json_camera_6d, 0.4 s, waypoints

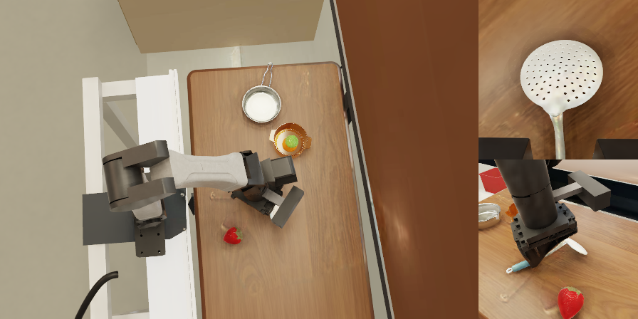R 16 77 1302, 16 34 93, -55 81 -20, 11. Camera 1298, 0 -23 -97
{"arm": {"position": [0.016, 0.077, 1.302], "rotation": [0.817, 0.481, -0.317, -0.553, 0.808, -0.201], "gripper": 0.011}}

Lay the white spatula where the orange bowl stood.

{"arm": {"position": [0.023, 0.067, 1.287], "rotation": [0.821, 0.475, -0.317, -0.548, 0.810, -0.206], "gripper": 0.000}}
